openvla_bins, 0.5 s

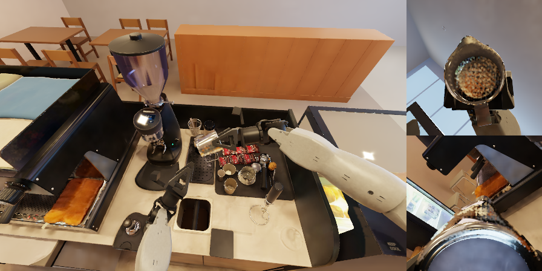R 43 19 578, -98 17 7, 6 -7 100, 74. L -48 114 581, 52 -85 -6, -3 6 -100, 89. Base. Camera 822, 0 -67 -75

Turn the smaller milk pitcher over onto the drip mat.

127 128 126 128 127 128 178 130 127 126 128 132 126 252 128 128 128
